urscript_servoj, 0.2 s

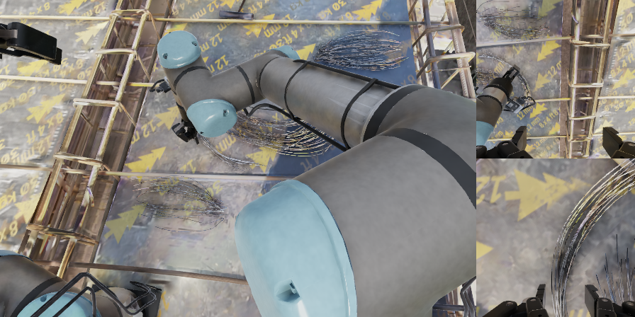R joints 125 -55 90 -126 -90 170, 471 184 34, 0 0 -100, 70 -71 0, 49. L joints 72 -127 113 -102 -81 -15, 370 366 423, 46 2 -89, 1 100 3, 87. Camera 79 1 767, 41 10 -91, 13 -99 -6
servoj([2.1753, -0.9560, 1.5736, -2.1908, -1.5696, 2.9659]) # right
rq_move(113) # right
servoj([1.2483, -2.2087, 1.9663, -1.7809, -1.4113, -0.2644]) # left
rq_move(1) # left

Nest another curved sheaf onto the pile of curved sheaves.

servoj([2.1743, -0.9372, 1.5845, -2.2165, -1.5686, 2.9669]) # right
rq_move(123) # right
